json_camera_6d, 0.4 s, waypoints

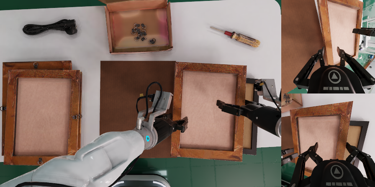R 321 30 789, -25 -24 94, 97 0 26, 103. L 132 87 772, 50 -10 86, 86 15 -49, 55. Camera 856, 1 -7 -100
{"right": {"position": [0.321, 0.030, 0.789], "rotation": [0.057, -0.972, -0.229, 0.966, -0.004, 0.260], "gripper": 0.103}, "left": {"position": [0.132, 0.087, 0.772], "rotation": [0.077, -0.984, -0.161, 0.861, 0.147, -0.487], "gripper": 0.055}}

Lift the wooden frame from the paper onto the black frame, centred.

{"right": {"position": [0.376, 0.047, 0.795], "rotation": [0.084, -0.973, -0.214, 0.951, 0.015, 0.309], "gripper": 0.101}, "left": {"position": [0.227, 0.099, 0.758], "rotation": [0.063, -0.978, -0.199, 0.672, 0.188, -0.716], "gripper": 0.033}}
